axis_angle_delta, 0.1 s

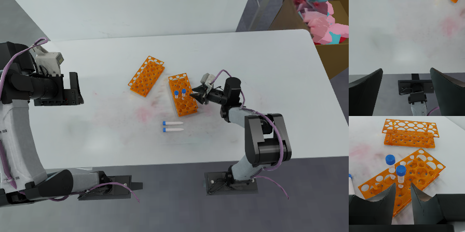R 399 -128 117, 48 86 -18, 88 -47 6, 26. L 280 326 314, 48 1 -88, -2 -100 -2, 87. Camera -5 -40 852, 36 0 -93, -4 -100 -2

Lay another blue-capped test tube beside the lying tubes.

right position: -0.1 0.0 1.5; rotation: 0.95 0.15 0.29 1.9; gripper: 2.7
left position: 0.0 0.0 0.0; rotation: 0.08 -0.96 -0.27 0.1
